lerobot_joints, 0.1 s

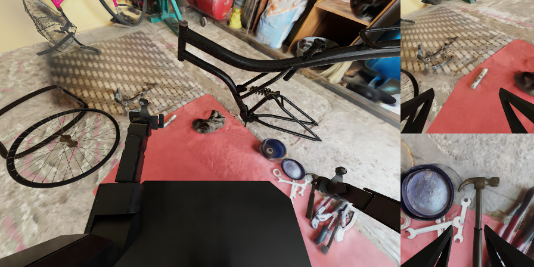R joints 7 58 43 -61 -93 -10 12, 310 -574 80, 30 -16 -94, -51 -86 -2, 47. L joints 6 -8 1 86 -1 -1 -33, 611 275 264, 85 10 -51, 2 -99 -16, 99. Torso joints 327. Base. Camera 219 26 770, 49 0 -87, 0 -100 0
{"right_j1.pos": 6.8, "right_j2.pos": 57.9, "right_j3.pos": 42.5, "right_j4.pos": -60.9, "right_j5.pos": -92.8, "right_j6.pos": -10.4, "right_j7.pos": 12.3, "right_grip.pos": 47, "left_j1.pos": 5.9, "left_j2.pos": -8.0, "left_j3.pos": 1.1, "left_j4.pos": 86.1, "left_j5.pos": -1.1, "left_j6.pos": -0.7, "left_j7.pos": -33.5, "left_grip.pos": 99, "t1.pos": 326.9, "forward.pos": 0.0, "left.pos": 0.0, "turn_left.pos": 0.0}

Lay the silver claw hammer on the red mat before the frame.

{"right_j1.pos": 7.7, "right_j2.pos": 57.9, "right_j3.pos": 42.2, "right_j4.pos": -59.6, "right_j5.pos": -93.2, "right_j6.pos": -9.3, "right_j7.pos": 11.2, "right_grip.pos": 47, "left_j1.pos": 5.9, "left_j2.pos": -8.0, "left_j3.pos": 1.1, "left_j4.pos": 86.1, "left_j5.pos": -1.1, "left_j6.pos": -0.7, "left_j7.pos": -33.5, "left_grip.pos": 99, "t1.pos": 326.9, "forward.pos": 0.0, "left.pos": 0.0, "turn_left.pos": 0.0}
